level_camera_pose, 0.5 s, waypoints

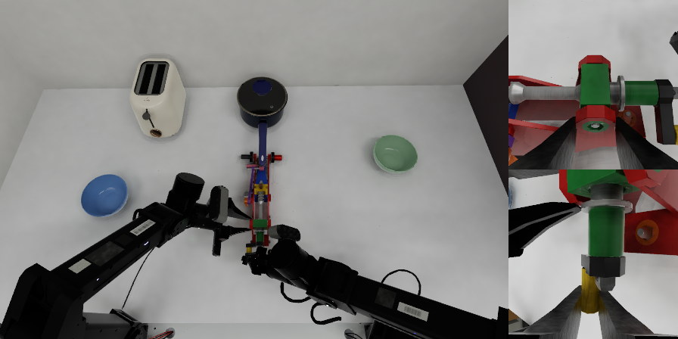R -17 727 119, -67 67 32, 70 71 -2, 12. L -26 714 198, 88 47 -3, -3 -1 -100, 26. Camera 805, -1 90 44, 100 1 0
R496682280433567532570571498012 L494678299588547497497499400026

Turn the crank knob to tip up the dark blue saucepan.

R495674281435570532573569498000 L494678299588547497496499400000
